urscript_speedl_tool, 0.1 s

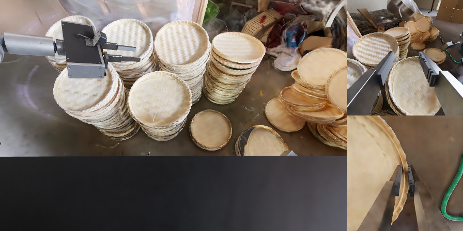R 566 836 144, 24 94 23, 68 0 -73, 10. L -119 356 385, 85 42 33, 37 0 -93, 38. Base. Camera 961, 0 89 45, 100 0 0

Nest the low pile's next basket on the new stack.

speedl(in_tool([0.040, -0.001, -0.110, 0.00, 0.00, 0.00]), a=5) # right
rq_move(255) # right
speedl(in_tool([0.000, 0.000, 0.000, 0.00, 0.00, 0.00]), a=5) # left
rq_move(150) # left
set_base([0.000, 0.000, 0.00])
